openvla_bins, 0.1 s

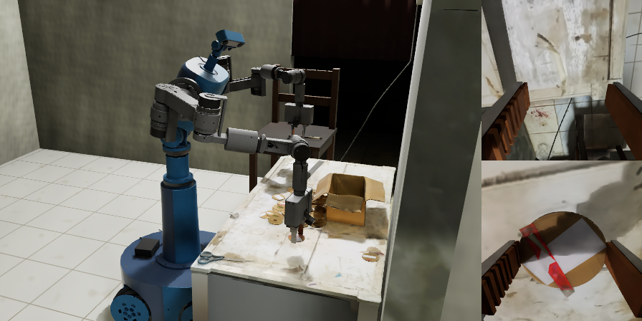R 187 248 1588, 0 94 34, -47 30 -83, 54. L 283 -126 2367, 0 94 34, -89 -15 43, 47. Base. Head -23 60. Camera 841, 0 -94 -34

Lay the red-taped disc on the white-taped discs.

127 120 144 128 132 129 161 128 128 128 128 128 128 174 128 128 128 128 128
